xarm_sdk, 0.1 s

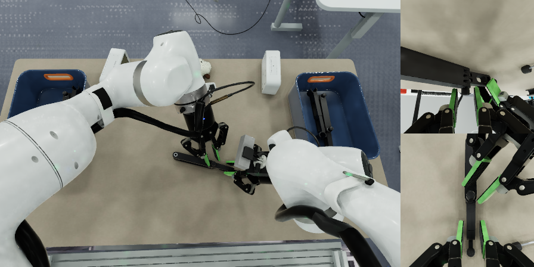R 432 -111 28, 17 63 -76, 96 -27 -1, 28. L 458 -55 54, -62 -27 -74, 42 -91 -1, 28. Camera 300 3 717, 33 -4 -94, -2 -100 3
right.set_servo_cartesian([432.3, -111.1, 28.1, -179.6, -40.9, 73.9])
right.set_gripper_position(262)
left.set_servo_cartesian([458.3, -54.8, 53.7, -179.2, 42.6, 25.1])
left.set_gripper_position(265)

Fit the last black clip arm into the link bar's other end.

right.set_servo_cartesian([429.2, -127.8, 75.0, -173.1, -40.9, 63.5])
right.set_gripper_position(255)
left.set_servo_cartesian([458.3, -54.8, 53.7, -179.1, 42.7, 25.2])
left.set_gripper_position(269)
